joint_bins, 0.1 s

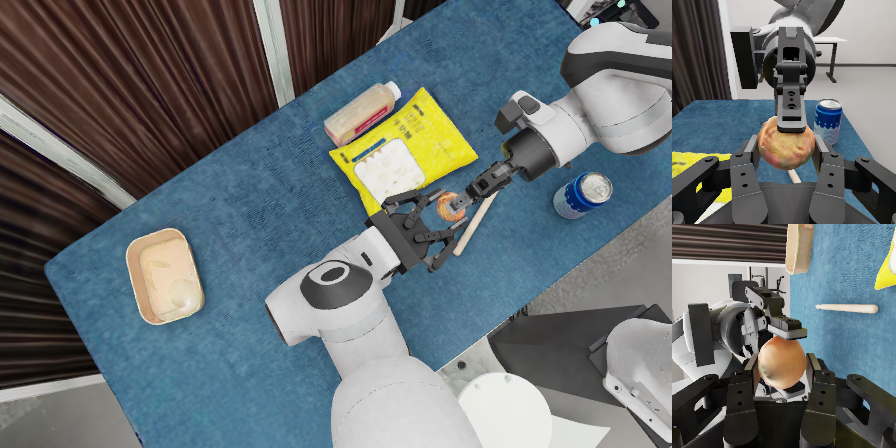R joints 32 9 -41 -145 79 95 -108, 416 -79 202, 1 97 -26, 0 -26 -97, 40. L joints 1 10 -14 -142 -93 111 106, 419 -63 193, -1 -97 -26, -100 1 0, 45. Camera 362 194 1007, 17 -12 -98, -57 -82 0

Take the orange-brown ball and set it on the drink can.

128 128 128 128 129 128 127 0 128 128 128 128 128 128 128 199
